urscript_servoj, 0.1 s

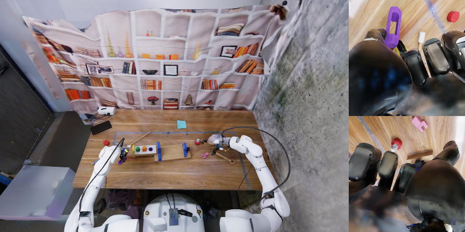R joints -40 -61 -7 -101 -22 35 50, 513 -242 187, -17 30 -94, -87 -50 0, 91, tips 32 -116 241, 30 -226 240, 36 -146 143, 59 -145 137, 72 -151 119. L joints 55 50 -7 -125 46 -5 -76, 454 343 176, -24 24 -94, 97 8 -23, 23, tips -42 157 223, -43 193 222, -21 159 126, 2 160 127, 18 171 111. Camera -65 37 1289, 62 -3 -78, -2 -100 2
servoj([-0.6935, -1.0570, -0.1191, -1.7667, -0.3920, 0.6040, 0.8663]) # right
rq_move(8) # right
set_thumb([0.032, -0.116, 0.241]) # right
set_index([0.030, -0.226, 0.240]) # right
set_middle([0.036, -0.146, 0.143]) # right
set_ring([0.059, -0.145, 0.137]) # right
set_little([0.072, -0.151, 0.119]) # right
servoj([0.9685, 0.8726, -0.1202, -2.1898, 0.8103, -0.0878, -1.3234]) # left
rq_move(191) # left
set_thumb([-0.042, 0.157, 0.223]) # left
set_index([-0.043, 0.193, 0.222]) # left
set_middle([-0.021, 0.159, 0.126]) # left
set_ring([0.002, 0.160, 0.127]) # left
set_little([0.018, 0.171, 0.111]) # left

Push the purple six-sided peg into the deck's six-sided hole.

rq_move(6) # right
set_thumb([0.032, -0.116, 0.242]) # right
servoj([0.9914, 0.8614, -0.1586, -2.1951, 0.7042, -0.1441, -1.3050]) # left
rq_move(255) # left
set_thumb([-0.042, 0.156, 0.223]) # left
